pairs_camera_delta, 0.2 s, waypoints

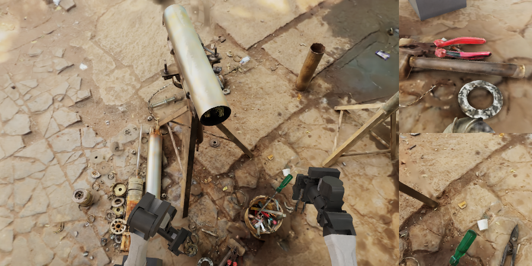R 391 211 989, 2 -35 94, 100 6 0, 73. L -57 516 1205, 73 64 23, -54 75 -37, 56. Camera 1387, 1 -46 -89

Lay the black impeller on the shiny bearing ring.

R: position x=+0 y=+0 z=+0 rotation rx=-0.1 ry=+0.0 rz=+0.0 | L: position x=+16 y=+22 z=-15 rotation rx=-2.1 ry=+2.2 rz=+2.2 grip=-10
